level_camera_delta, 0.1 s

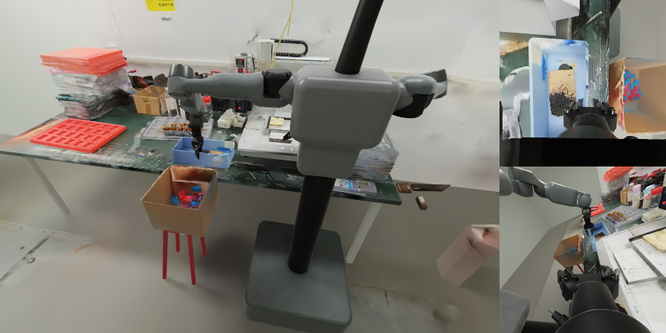R 174 598 1007, -83 55 -7, 17 37 91, 89. L -286 769 1092, 1 98 -18, -18 -18 -97, 33. Camera 828, 0 61 79, 100 0 0

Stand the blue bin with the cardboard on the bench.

R500500500500500500501 L501468509501500500504
